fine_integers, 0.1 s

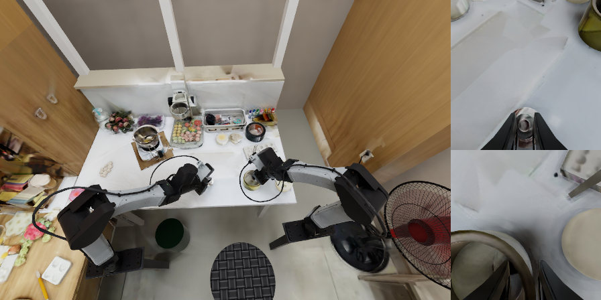R 275 -233 36, 40 26 -88, 55 -84 0, 26. L 276 2 67, 43 -62 -65, -82 -57 0, 16. Camera -90 -23 861, 54 -8 -84, -15 -99 0
27525,-23314,3576,-27971,-8382,-7032,2624,27557,161,6701,22574,-11817,10402,1595

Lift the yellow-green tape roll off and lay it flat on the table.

27048,-23737,2963,-28110,-8276,-6726,4226,27557,163,6696,22569,-11815,10401,1178
